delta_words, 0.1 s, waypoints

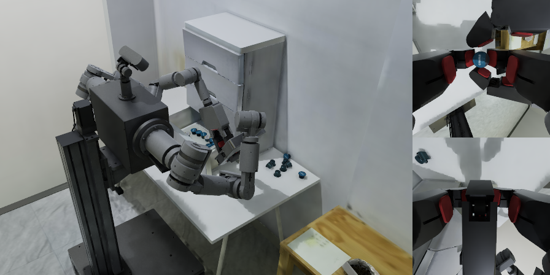R 112 1146 1512, -22 80 55, -83 14 -53, 31. L 125 1153 1492, 40 82 -40, 35 -54 -77, 11. Camera 1316, 0 56 83, 100 0 0

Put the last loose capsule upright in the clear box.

R right 3 up 9 near 7 tipaway 0 open 58 L away 1 tipaway 0 close 11
